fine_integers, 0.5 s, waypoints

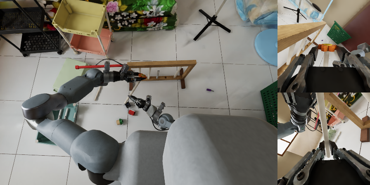R 333 190 201, 53 85 -6, 46 -35 -82, 15. L 437 109 312, 16 -95 -26, -74 -29 61, 54. Camera 75 114 1201, 28 1 -96, 6 -100 0
33270,18967,20103,-17113,-452,-8826,1540,43717,10872,31234,17727,-6711,7374,5386

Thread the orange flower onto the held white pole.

33294,19004,20218,-17103,-455,-8830,0,44214,10702,31729,18311,-7542,6415,1224
